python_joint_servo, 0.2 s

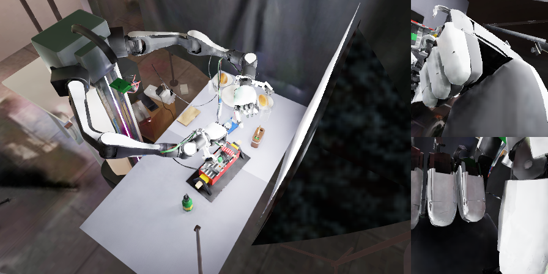R joints -17 -92 97 -82 42 -3, 494 64 111, -30 34 -89, -27 -93 -27, 9, tips 34 87 69, 35 51 74, 22 74 4, 40 70 -7, 51 71 -24. L joints -5 -78 124 107 -72 -9, 590 160 247, -21 -26 -94, 27 -94 20, 79, tips 30 -120 86, 32 -15 89, 20 -70 21, 33 -71 6, 48 -69 -7. Camera 799 -554 1161, -28 49 -83, 87 50 0
right.servo_j([-0.300, -1.604, 1.701, -1.432, 0.738, -0.058])
right.gripper.move(0.009)
right.move_thumb(0.034, 0.087, 0.069)
right.move_index(0.035, 0.051, 0.074)
right.move_middle(0.022, 0.074, 0.004)
right.move_ring(0.040, 0.070, -0.007)
right.move_little(0.051, 0.071, -0.024)
left.servo_j([-0.095, -1.358, 2.159, 1.870, -1.255, -0.149])
left.gripper.move(0.079)
left.move_thumb(0.030, -0.120, 0.086)
left.move_index(0.032, -0.015, 0.089)
left.move_middle(0.020, -0.070, 0.021)
left.move_ring(0.033, -0.071, 0.006)
left.move_little(0.048, -0.069, -0.007)

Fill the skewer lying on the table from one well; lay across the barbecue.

right.servo_j([-0.314, -1.613, 1.720, -1.424, 0.754, -0.069])
right.gripper.move(0.000)
left.gripper.move(0.084)
left.move_thumb(0.030, -0.119, 0.086)
left.move_index(0.033, -0.016, 0.089)
